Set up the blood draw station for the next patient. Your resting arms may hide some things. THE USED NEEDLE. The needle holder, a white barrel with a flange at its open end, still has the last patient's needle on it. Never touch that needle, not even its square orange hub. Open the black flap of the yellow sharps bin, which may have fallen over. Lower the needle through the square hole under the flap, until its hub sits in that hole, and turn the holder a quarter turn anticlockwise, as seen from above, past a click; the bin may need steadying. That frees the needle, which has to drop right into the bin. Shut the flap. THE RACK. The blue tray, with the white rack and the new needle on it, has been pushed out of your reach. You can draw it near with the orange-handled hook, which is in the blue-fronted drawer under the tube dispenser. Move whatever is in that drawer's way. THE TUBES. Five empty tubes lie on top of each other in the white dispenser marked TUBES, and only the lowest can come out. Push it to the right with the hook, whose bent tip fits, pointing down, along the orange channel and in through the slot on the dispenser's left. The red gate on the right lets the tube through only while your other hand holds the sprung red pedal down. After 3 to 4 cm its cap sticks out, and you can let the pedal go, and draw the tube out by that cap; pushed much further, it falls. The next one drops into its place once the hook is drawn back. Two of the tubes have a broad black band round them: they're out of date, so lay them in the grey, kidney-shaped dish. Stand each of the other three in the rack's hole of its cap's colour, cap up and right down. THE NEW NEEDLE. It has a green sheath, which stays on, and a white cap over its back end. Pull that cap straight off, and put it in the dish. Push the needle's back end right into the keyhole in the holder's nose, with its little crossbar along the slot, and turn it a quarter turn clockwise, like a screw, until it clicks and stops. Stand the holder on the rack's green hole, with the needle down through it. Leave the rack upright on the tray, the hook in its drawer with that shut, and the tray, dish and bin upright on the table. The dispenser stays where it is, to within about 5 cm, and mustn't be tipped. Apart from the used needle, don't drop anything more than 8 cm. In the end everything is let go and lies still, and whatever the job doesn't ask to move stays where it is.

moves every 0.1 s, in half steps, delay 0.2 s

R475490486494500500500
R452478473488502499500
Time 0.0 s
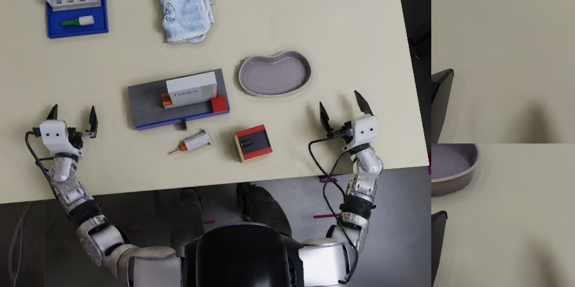C582 R573720311472514595595491529081e568704226 L416720306500529596600507498080e444698227

R453476479490500499500
R449470481490500501500
R444472474486502501500
R432468465484500501500
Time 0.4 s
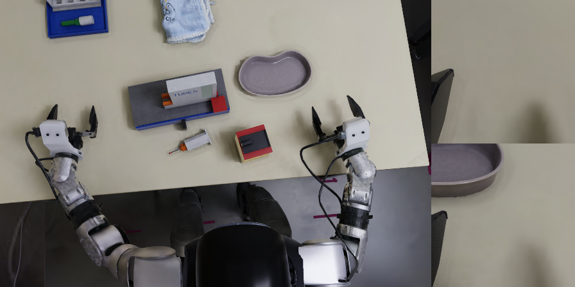C582 R566717307473521594595491529081e568704220 L416720306500529596600507498080e444698227

R428466465482500501500
R428468463482500501500
R429472459480500501500
R431474457480502499500
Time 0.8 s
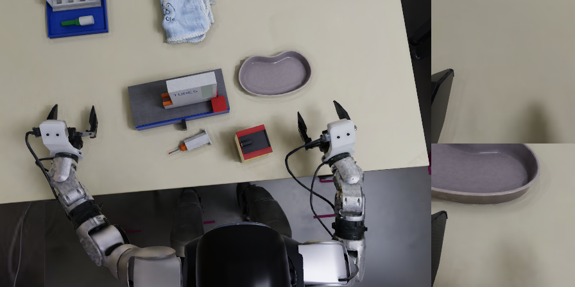C582 R554711301474530592596493529081e567704217 L416720306500529596600507498080e444698227

R429474457478502499500
R429476457478500499500
R431482453476500498500
R429486449476496496500
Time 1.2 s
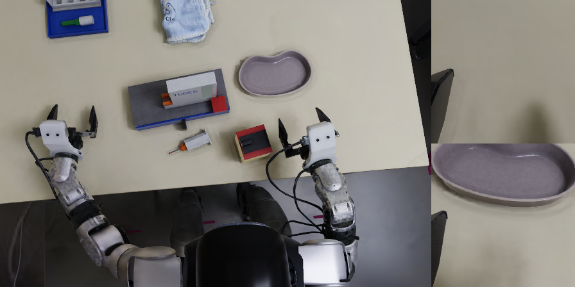C582 R542704296476538590596497527081e565705223 L416720306500529596600507498080e444698227

R423480447478492497500e503484576
R425488447478490497500
R433502452472496500500
R437506458474498504500e581392581
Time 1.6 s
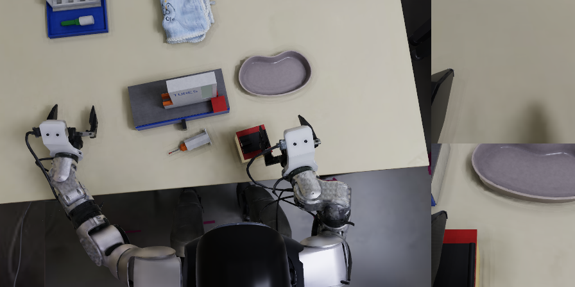C582 R532698289479546586596495526081e565701238 L416720306500529596600507498080e444698227

R460512467480502505500
R474528476483504509500
R481530483489502507500
R489522491
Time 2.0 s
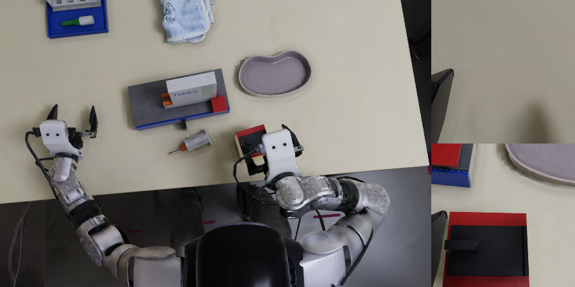C582 R523700284478556580596499528081e575690248 L416720306500529596600507498080e444698227

R492518497
R494514502e502498500
R496514504e502496502
R496514502500502500500
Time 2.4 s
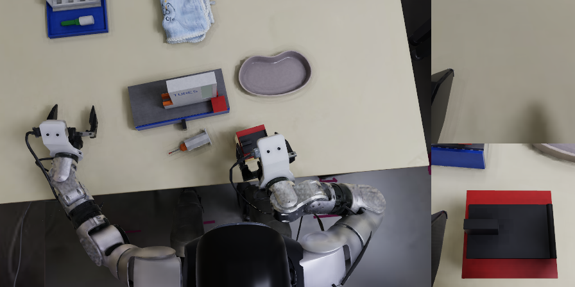C582 R522703282477557579596500528081e574691247 L416720306500529596600507498080e444698227

R496516502
R498510504
R500504504
R502500504
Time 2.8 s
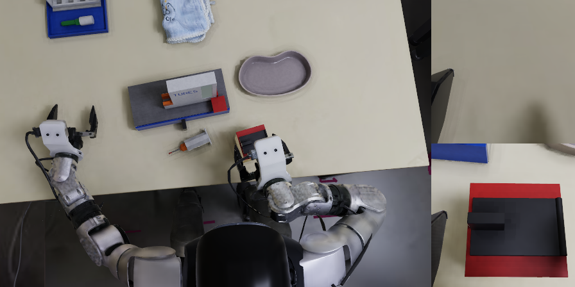C582 R521706282477558578596500528081e574691246 L416720306500529596600507498080e444698227

R502500504
R502500504
R502498504
R502498504
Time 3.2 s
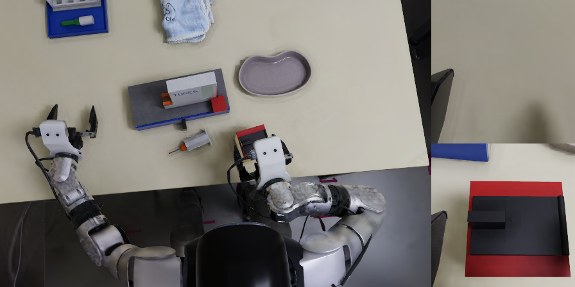C582 R521706282477558578596500528081e574692246 L416720306500529596600507498080e444698227

R502498504
R500498504
R500498504
R502500504
R502500504
R502500504
R502500504
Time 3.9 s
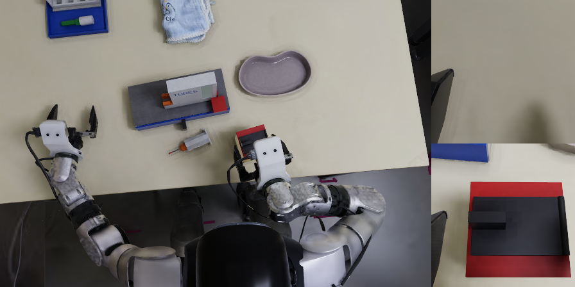C582 R521706282477557579596500528081e574692246 L416720306500529596600507498080e444698227

R502500504
R502500504
R502500504
R502500504
R502500504
R502500504
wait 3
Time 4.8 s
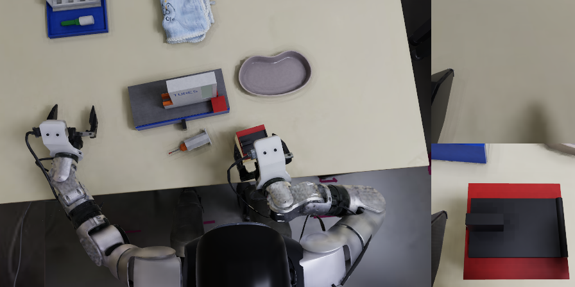C582 R521706282478557579596500527081e574692246 L416720306500529596600507498080e444698227

hold
R500508500
R500518500
R500528502
R498534502
R498534502
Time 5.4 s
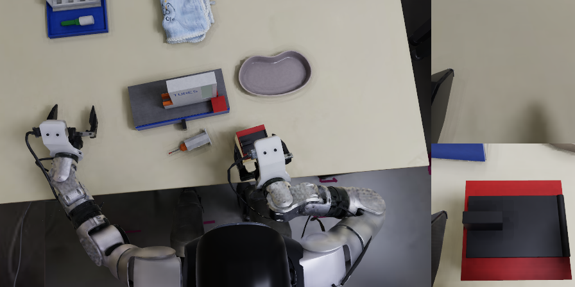C582 R521708282478557579596500527081e574693244 L416720306500529596600507498080e444698227

R498528502
R500522502500498500500
R498512502
R500512500
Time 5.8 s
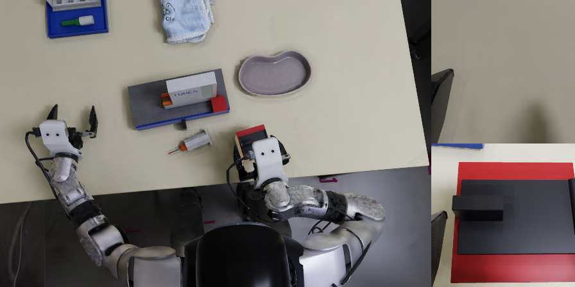C582 R521714283478557579596500527081e575694241 L416720306500529596600507498080e444698227

R500514500
R500516500
R500516500
R498514500
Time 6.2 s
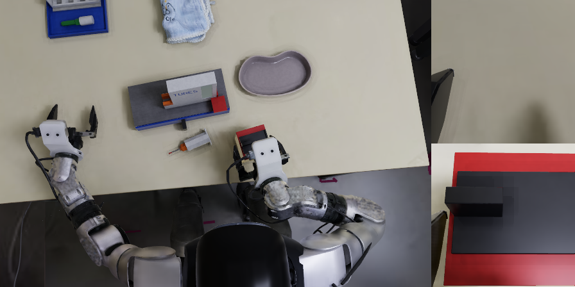C582 R521717283477558579596500528081e575695240 L416720306500529596600507498080e444698227

R498508498
hold
hold
hold
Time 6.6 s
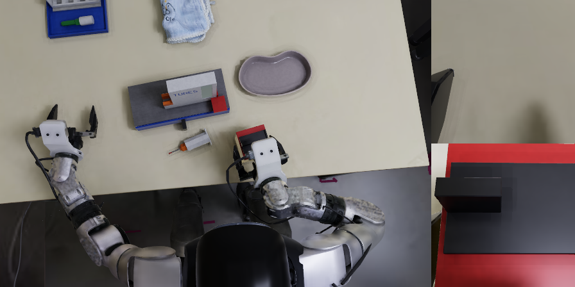C582 R521719283478557579596500528081e575695239 L416720306500529596600507498080e444698227

hold
R498500498500498500471
R498498500500498500471
R498498500500498500484
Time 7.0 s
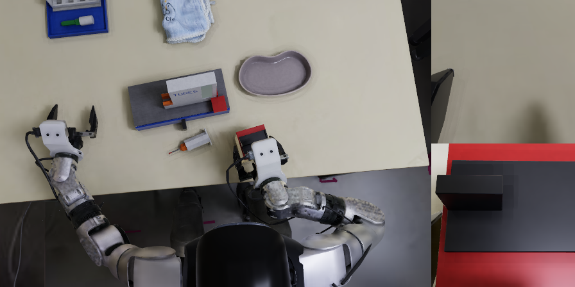C582 R521719283477558579596500528068e575695238 L416720306500529596600507498080e444698227

R500498500500500500487
R500498500500500500487
R498498500500500500487
hold
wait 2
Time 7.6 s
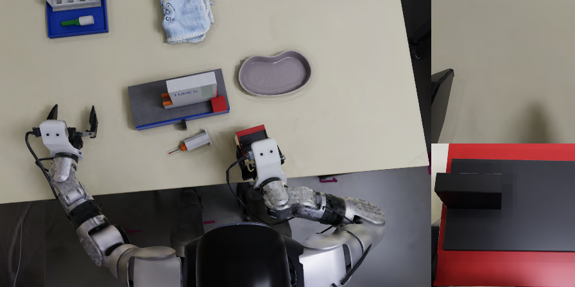C582 R521719283478558579596500528066e575695238 L416720306500529596600507498080e444698227

hold
R498484500
R500468502
R516460507500502502490
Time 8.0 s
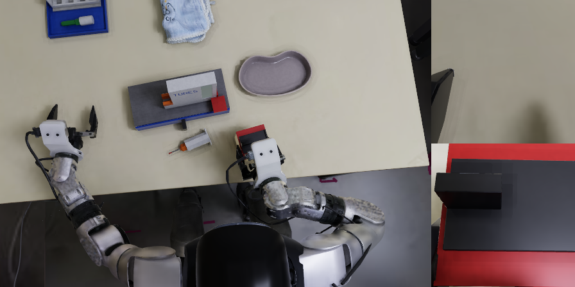C582 R521718283478558579596499528066e576694239 L416720306500529596600507498080e444698227

R535462512500506500490
R557476516500512500490
R569484521502514504490
R567492520502514504490
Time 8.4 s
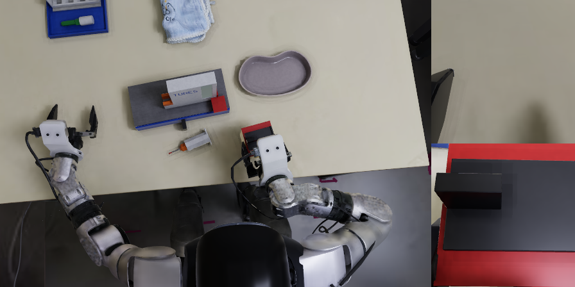C582 R527713285480558579597498525066e579690239 L416720306500529596600507498080e444698227

R567490522504514504490
R568490527504516504490
R576494527504518502490
R576492529506518504490
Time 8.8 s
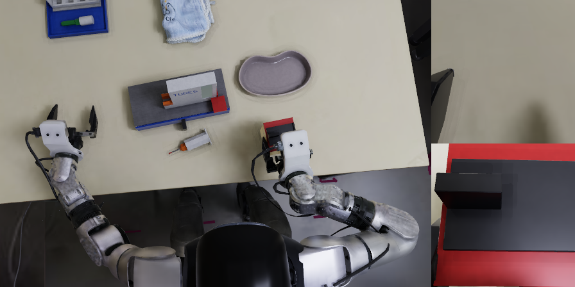C582 R539713287487559580599499517066e586681233 L416720306500529596600507498080e444698227

R580492529506518502490
R578490531506516502490
R580488531506516502490
R584488532506518502490
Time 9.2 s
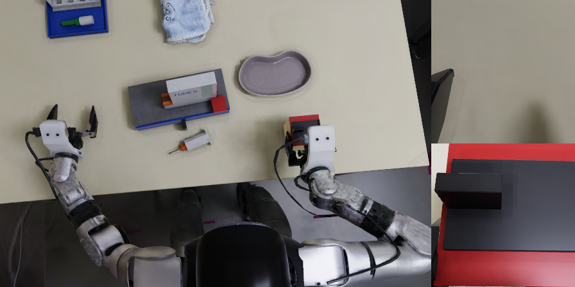C582 R551714289493559580600499509066e589673228 L416720306500529596600507498080e444698227

R582488531506518500490e503472486
R582488533508518501490e501480488
R586486534508518499490
R586486534508516499490
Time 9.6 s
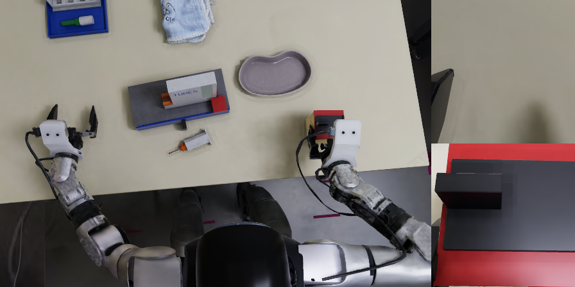C582 R566715292501560580600501499066e590665226 L416720306500529596600507498080e444698227

R586486532506518498490
R590488530506518498490
R590488528504518496490
R586490526504516496490
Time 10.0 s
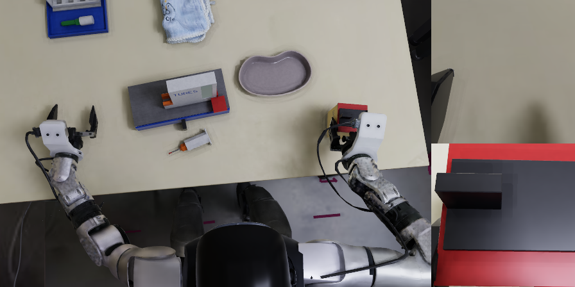C582 R579715296508559580599501490066e590664225 L416720306500529596600507498080e444698227

R577492525504516496490e500516500
R567492520504514498490e500520498
R557492516502512496490
R549490515505508492490
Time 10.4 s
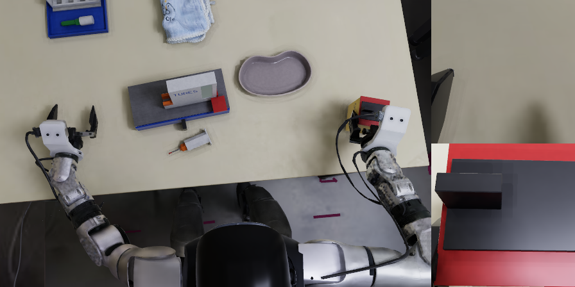C582 R589715299513559580598502483066e590665225 L416720306500529596600507498080e444698227

R539496515504506494490
R534502508502506496490
R530500506502504496490
R522500505502504494490
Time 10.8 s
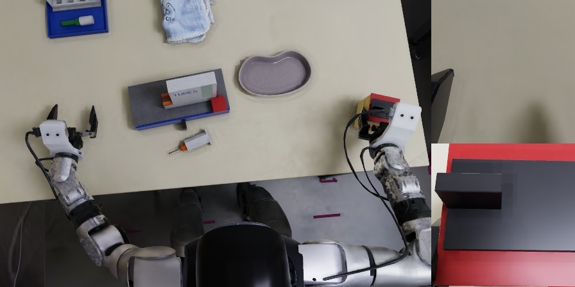C582 R595717301516558580598502479066e590668225 L416720306500529596600507498080e444698227

R518502507504502494490
R516504505502502494490
R518502503502502494490
R516502501
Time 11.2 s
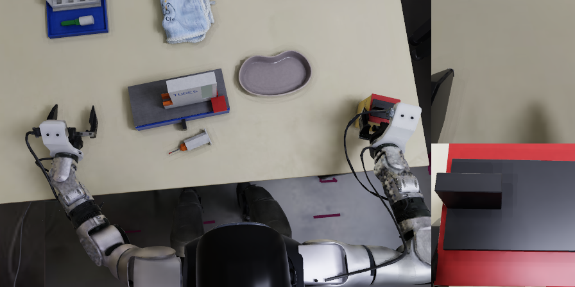C582 R596719301517558580598502478066e590670226 L416720306500529596600507498080e444698227

R514500499
R514500497
R514500497
R514500497
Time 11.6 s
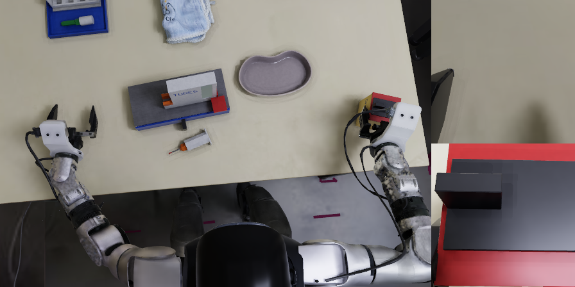C582 R596719302517557581598501479066e590671226 L416720306500529596600507498080e444698227

R514500497
R514500497
R514500497
R514502497
R514500497
R512500497
R510500497
R510500497
R510500497
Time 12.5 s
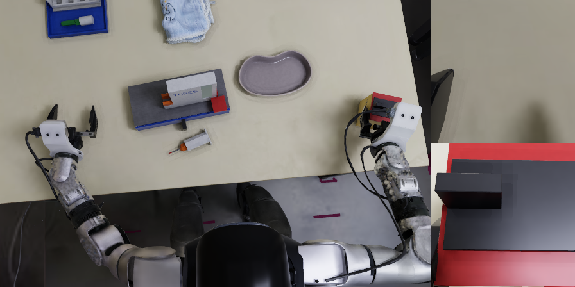C582 R597719302517557581598501479066e590671226 L416720306500529596600507498080e444698227

R510500497
R508500499
R504500498
hold
hold
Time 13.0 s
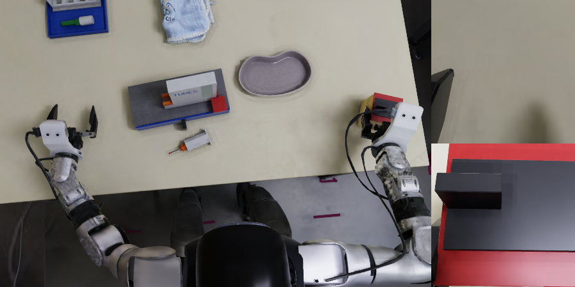C582 R597719302518557580598501478066e590671226 L416720306500529596600507498080e444698227

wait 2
R502500500500500500516 L519492479494508504462
R502500500500500500516 L539484456488518507462
R502496502502500500511 L556472448486524507477
R498494506 L561460452488526507500
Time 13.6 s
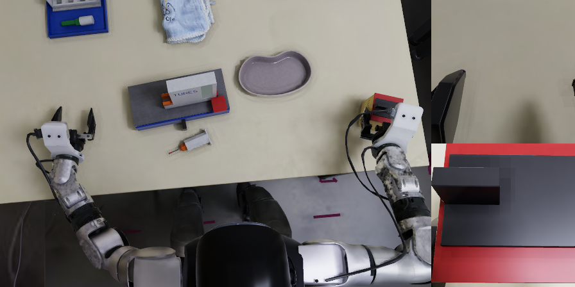C582 R598720301519558579597500477080e590671226 L419721301503535594599510493047e443698223

R498492506 L555464458490524505500
R494482494 L557472460488526507500
R491472479 L563478460486528507500
R489466491508500503500 L546484473488520505500
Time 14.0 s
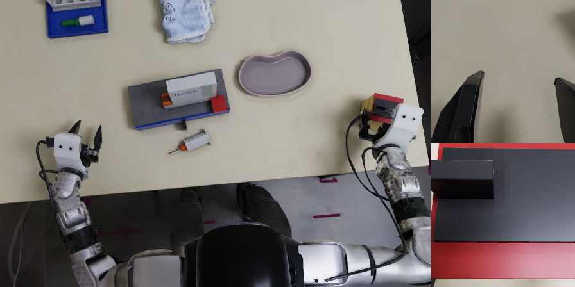C582 R599720300519559578597499477080e590670225 L428716294514543589597513478043e441696212

R483452491512500505500 L547488479488522507500
R481448477512500503500 L554494477483526509500
R479428479520498501500e497452460 L566500470477532511500
R476404500534498502500e496480446 L572504469475534510500
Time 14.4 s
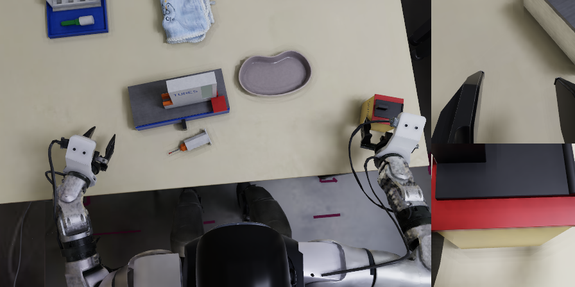C582 R599718290521562575597495476080e590663221 L439714288527552581590516460043e438691208

R478400525546496497500 L572506467475534510500
R476414530549494491500 L572506467473532510500
R472458530551496489500 L572508467473532510500
R468498522547498491500 L572506467473532510500
